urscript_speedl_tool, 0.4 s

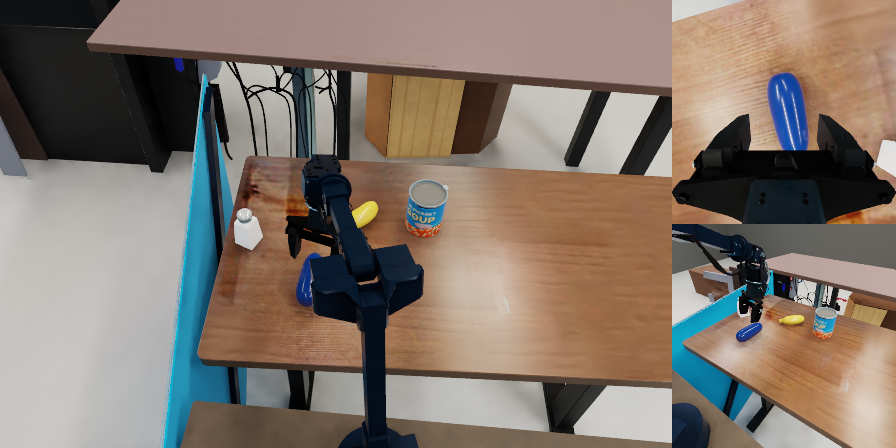R -36 682 533, -12 97 -21, -94 -4 33, 56. Camera 771, 0 75 66, 100 0 0

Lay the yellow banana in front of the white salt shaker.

speedl(in_tool([-0.124, -0.012, -0.022, -0.04, -0.20, 0.42]), a=5)
rq_move(0)
